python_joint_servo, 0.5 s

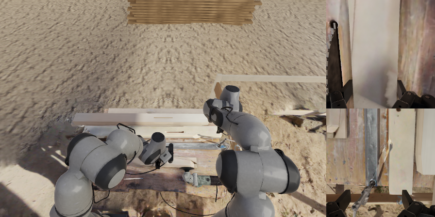R joints 16 8 -23 -119 3 125 -101, 558 -374 213, -1 0 -100, 100 2 -1, 88. L joints -34 22 -3 -137 6 159 49, 396 5 7, 0 0 -100, -100 2 0, 77. Camera -53 -33 1150, 63 1 -78, 3 -100 1
right.servo_j([0.271, 0.133, -0.403, -2.081, 0.044, 2.188, -1.764])
right.gripper.move(0.088)
left.servo_j([-0.586, 0.378, -0.050, -2.399, 0.097, 2.779, 0.849])
left.gripper.move(0.077)

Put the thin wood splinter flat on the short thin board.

left.servo_j([-0.584, 0.360, -0.051, -2.403, 0.093, 2.765, 0.853])
left.gripper.move(0.088)
